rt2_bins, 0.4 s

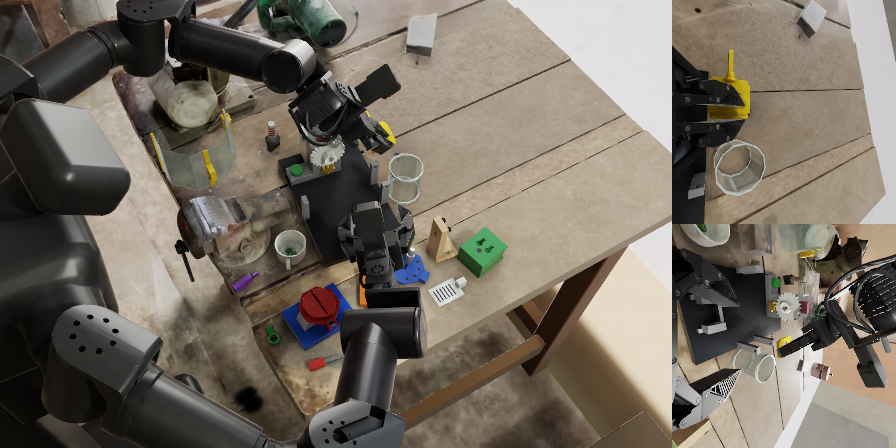R 542 -25 99, 45 79 -42, 89 -40 19, 87. L 661 130 79, 60 3 -80, -12 -98 -13, 19. Camera 103 -640 1211, 27 47 -84, 87 -49 0

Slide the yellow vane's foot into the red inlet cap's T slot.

0 127 124 129 131 126 131 38 109 112 156 150 116 87 255
